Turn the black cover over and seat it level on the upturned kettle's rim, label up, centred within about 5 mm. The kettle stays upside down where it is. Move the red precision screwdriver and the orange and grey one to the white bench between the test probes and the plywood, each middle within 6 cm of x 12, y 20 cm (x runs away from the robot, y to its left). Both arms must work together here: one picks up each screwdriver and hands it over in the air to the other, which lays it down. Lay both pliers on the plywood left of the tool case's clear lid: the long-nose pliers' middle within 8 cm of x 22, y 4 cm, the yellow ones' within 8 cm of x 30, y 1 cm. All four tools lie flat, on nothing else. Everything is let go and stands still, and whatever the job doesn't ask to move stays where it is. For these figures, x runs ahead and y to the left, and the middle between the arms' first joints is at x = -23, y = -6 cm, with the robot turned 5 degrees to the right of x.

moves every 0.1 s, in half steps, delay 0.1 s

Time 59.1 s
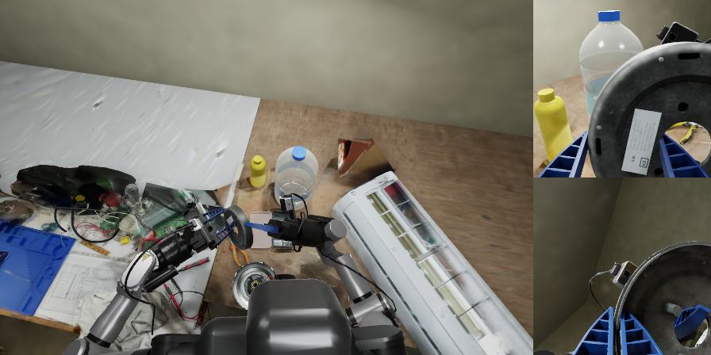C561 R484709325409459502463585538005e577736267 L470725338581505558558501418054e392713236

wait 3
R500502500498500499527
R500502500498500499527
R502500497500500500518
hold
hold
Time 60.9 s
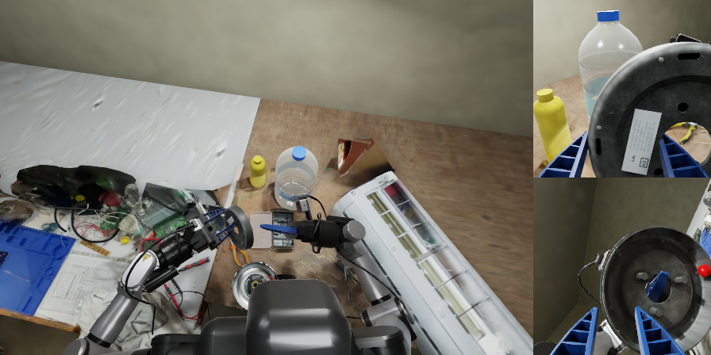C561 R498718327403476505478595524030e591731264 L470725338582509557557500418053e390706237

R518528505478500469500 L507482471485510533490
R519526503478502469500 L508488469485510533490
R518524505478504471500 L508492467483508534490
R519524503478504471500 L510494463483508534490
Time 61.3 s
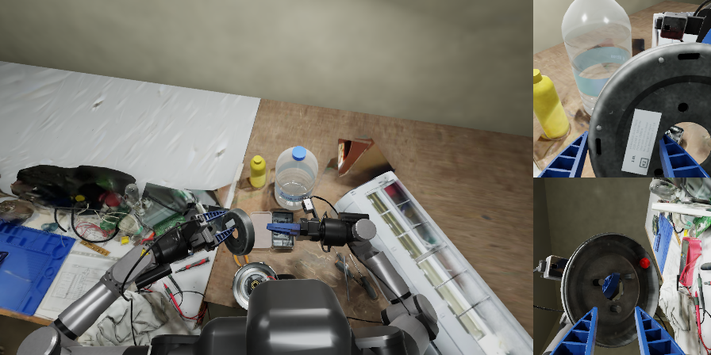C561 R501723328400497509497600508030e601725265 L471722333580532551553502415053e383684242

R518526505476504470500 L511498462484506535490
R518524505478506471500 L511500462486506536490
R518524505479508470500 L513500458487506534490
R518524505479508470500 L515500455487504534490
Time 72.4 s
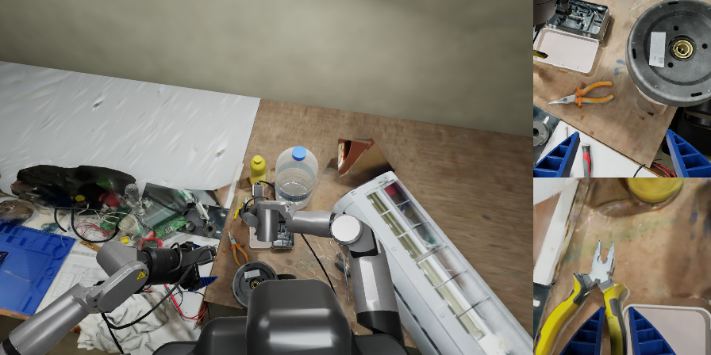C561 R481774367473582550596522515019e554686307 L459722298554582518530501405069e387653230

R478530526510482499490e485540490 L484500499
R484530518507488500490 L487502501501498496500
R488516514503494502490 L492502502
R498518506 L493500500
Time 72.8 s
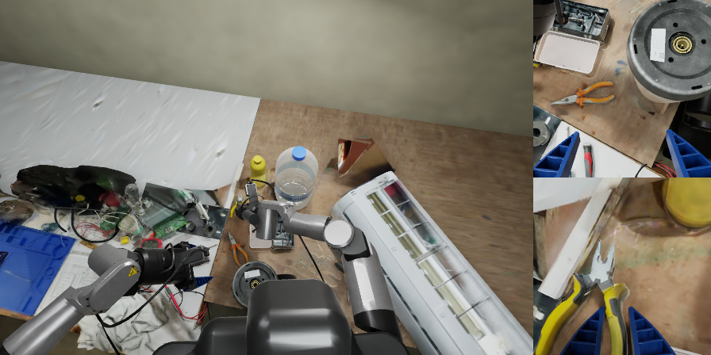C561 R477780371467579551594522527019e551691306 L456722298556580519530501405069e387654228

R501520506 L493500500499500497500
R500520500 L493500500
R502516501503500499490 L493500500
R501512503 L496500499
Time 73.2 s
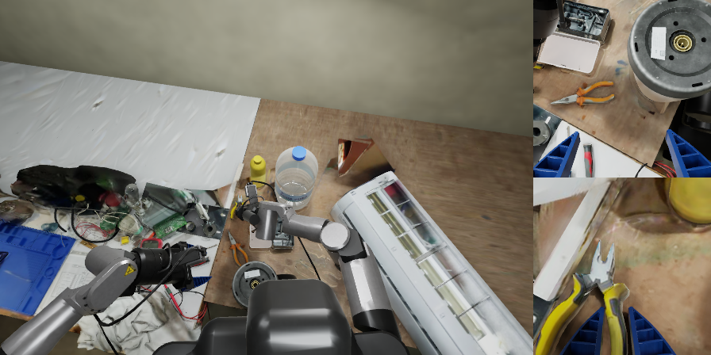C561 R477783371467579552594522526019e550693305 L456722298557580518530501404069e387654227

R502512501 L496500499499500497500
R501512503 L496500499
R501512503 L494500501
R501510503 L494500501
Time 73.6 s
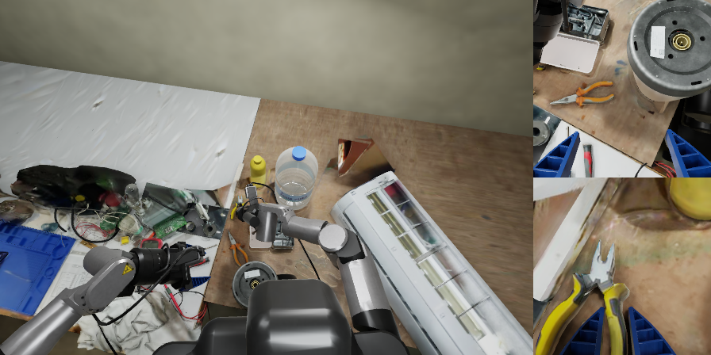C561 R477786371467579552594521527019e549695304 L455722297558579518529500404069e387654226

R502504501
hold
hold
R503500502
R503500502
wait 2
R502500501500500500514
R502500501500498500509
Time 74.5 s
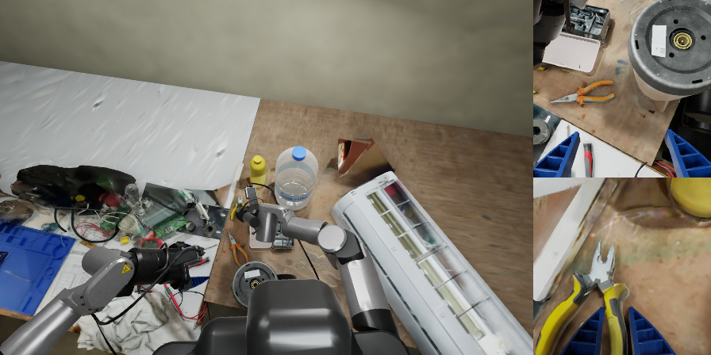C561 R477786371467579552594521527021e549696304 L454722298558579518529500404069e387654226

R500500500500498500506
hold
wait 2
R503470495
R507440490
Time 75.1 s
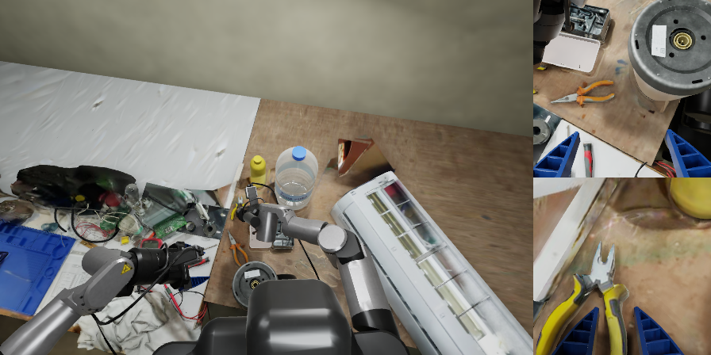C561 R477785370467579551594521527028e551693305 L454722298558579518529500404069e387654226

R505418492
R505416489
R506412487
R506410487
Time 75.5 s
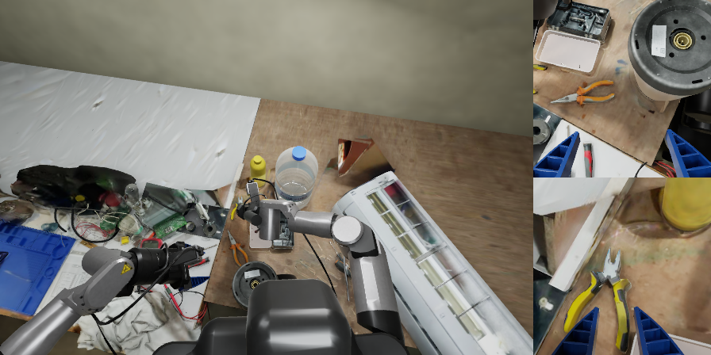C561 R479769368467579552594521527028e557685308 L454722298558579518529500404069e387654226

R502444494e522480503
R497480501e510504499
hold
hold
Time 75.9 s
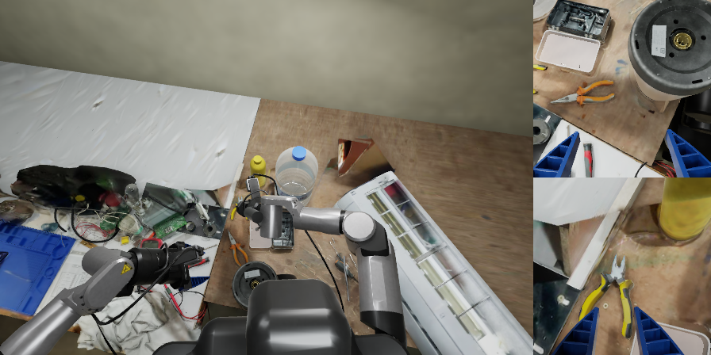C561 R480762367467579552594521527028e561681308 L454722298558579518529500404069e387654226

hold
hold
hold
hold
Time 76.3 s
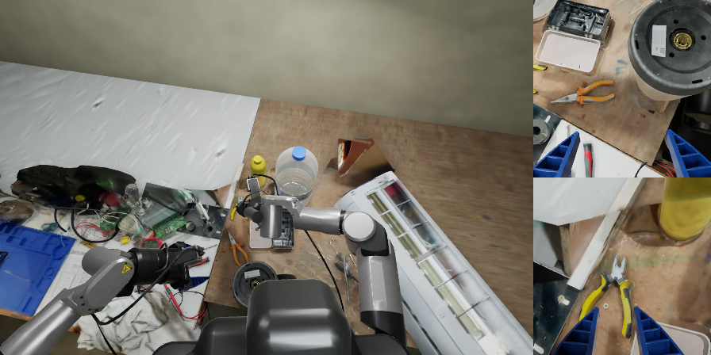C561 R480762367467579552594521528028e561681308 L454722298558579518529500404069e387654226

hold
hold
hold
hold
